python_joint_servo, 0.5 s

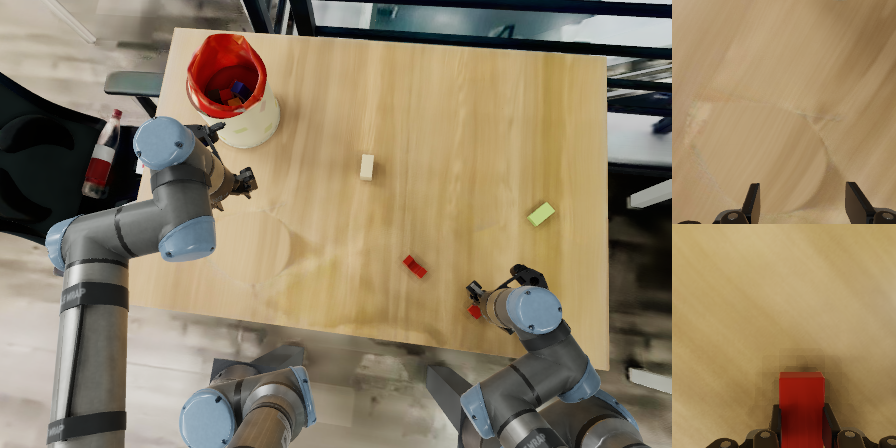R joints -52 -74 -150 -46 90 79, 290 -249 28, 0 0 -100, -66 -75 0, 30. L joints -70 -82 -112 -77 90 -11, 441 325 220, -1 0 -100, 51 -86 0, 61. Camera 266 29 1027, 18 9 -98, 13 -99 -7
right.servo_j([-0.914, -1.292, -2.625, -0.795, 1.575, 1.379])
right.gripper.move(0.030)
left.servo_j([-1.222, -1.430, -1.949, -1.339, 1.575, -0.191])
left.gripper.move(0.061)

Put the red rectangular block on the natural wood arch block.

right.servo_j([-0.914, -1.189, -2.563, -0.957, 1.575, 1.379])
right.gripper.move(0.000)
left.gripper.move(0.060)
